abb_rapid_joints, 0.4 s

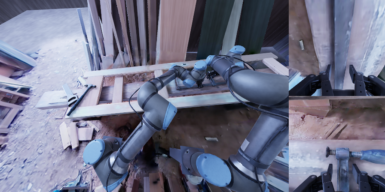R joints -100 -137 -69 -63 92 -22, 738 -564 28, 5 2 -100, 20 -98 -1, 49. L joints -128 -155 -42 -53 76 -141, 628 -429 28, 13 -37 -92, 98 20 6, 47. Camera 76 -2 758, 47 11 -88, 11 -99 -7
T_ROB_R: MoveAbsJ [-100.0,-136.8,-68.6,-63.2,91.8,-21.9], vmax, fine, tool0;
T_ROB_R: g_MoveTo 49.2;
T_ROB_L: MoveAbsJ [-127.8,-155.2,-41.5,-52.7,75.9,-141.4], vmax, fine, tool0;
T_ROB_L: g_MoveTo 46.7;

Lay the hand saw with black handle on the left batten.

T_ROB_R: MoveAbsJ [-100.0,-135.7,-67.8,-65.1,91.8,-21.8], vmax, fine, tool0;
T_ROB_R: g_MoveTo 49.3;
T_ROB_L: MoveAbsJ [-127.5,-152.9,-43.5,-53.0,75.8,-141.1], vmax, fine, tool0;
T_ROB_L: g_MoveTo 46.9;
